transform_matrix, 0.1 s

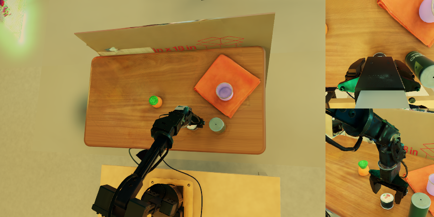R 229 -72 48, 3 -1 -100, -5 -100 0, 51. Camera 145 -252 879, 15 31 -94, 3 -95 -30
matrix: 0.998 -0.049 0.025 0.229 -0.049 -0.999 -0.005 -0.072 0.026 0.004 -1.000 0.048; gripper: 0.051

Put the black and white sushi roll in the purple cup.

matrix: 0.999 -0.052 0.010 0.229 -0.051 -0.999 -0.008 -0.071 0.011 0.007 -1.000 0.036
